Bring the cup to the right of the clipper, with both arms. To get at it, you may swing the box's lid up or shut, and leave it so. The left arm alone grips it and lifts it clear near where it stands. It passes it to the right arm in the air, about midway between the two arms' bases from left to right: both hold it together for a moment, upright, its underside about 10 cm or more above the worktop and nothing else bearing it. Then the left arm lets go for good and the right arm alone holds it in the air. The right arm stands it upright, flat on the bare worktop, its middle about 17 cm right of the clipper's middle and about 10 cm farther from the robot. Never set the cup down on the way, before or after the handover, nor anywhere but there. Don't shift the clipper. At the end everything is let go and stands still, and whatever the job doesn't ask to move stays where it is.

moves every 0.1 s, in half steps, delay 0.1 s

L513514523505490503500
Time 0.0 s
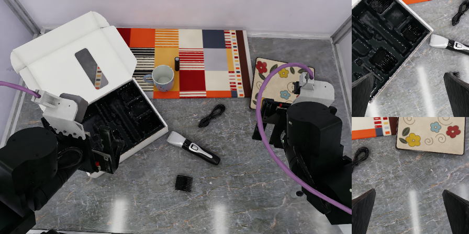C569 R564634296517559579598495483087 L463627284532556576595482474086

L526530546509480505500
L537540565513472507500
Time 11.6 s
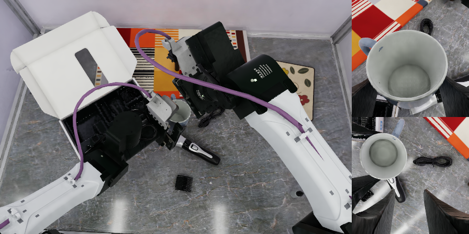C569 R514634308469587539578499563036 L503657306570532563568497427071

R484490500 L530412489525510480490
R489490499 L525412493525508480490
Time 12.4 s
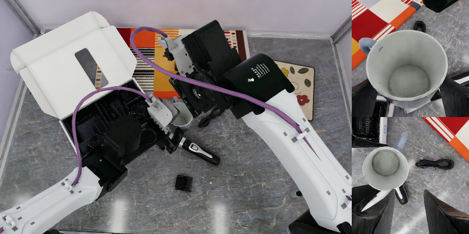C569 R512633308468586540578500563036 L505653303573528562565498424071

L513456507513502487490
L508478507506500495490
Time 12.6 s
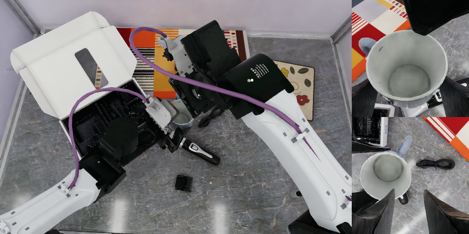C569 R512633308468586540578500563036 L506648303575522562564499423071

L504492505
L501498504
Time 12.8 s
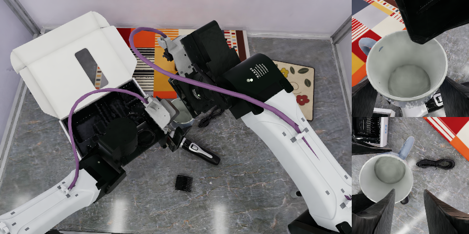C569 R512633308468586540578500563036 L507647303576519562564499423071

L501498504
L501498504
L501498504
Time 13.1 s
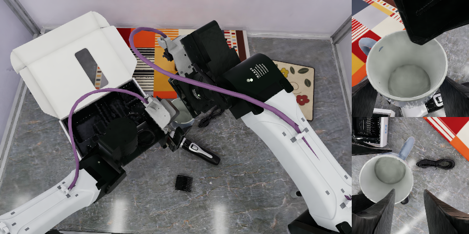C569 R512633308468586540578500563036 L507646303576519562564499423071

hold
L498508501
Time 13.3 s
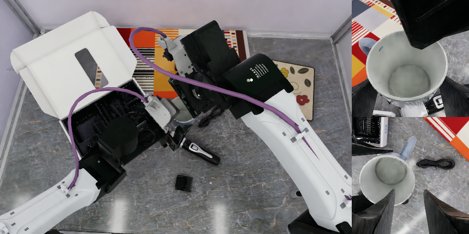C569 R512633308468586540578500563036 L507645304576518563564499423071

L497510500
L497512500
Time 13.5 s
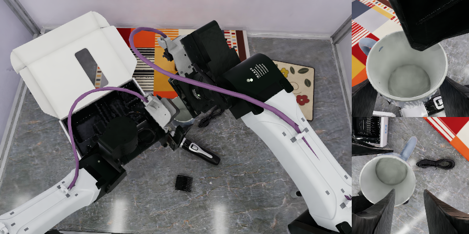C569 R512633308468586540578500563036 L507645304576518563564500423071

L497510500
L497510500
L497510500
L500508500
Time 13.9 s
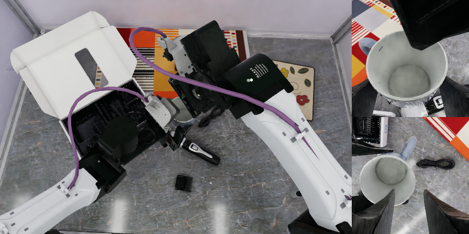C569 R512633308468586540578500563036 L507645304576518562564499423071

L500506500
L500506500
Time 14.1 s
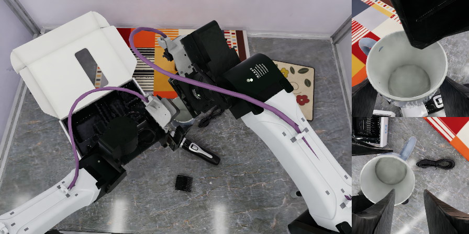C569 R512633308468586540578500563036 L507646304576519562564499423071

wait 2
R498516507
R496528511
R493540513
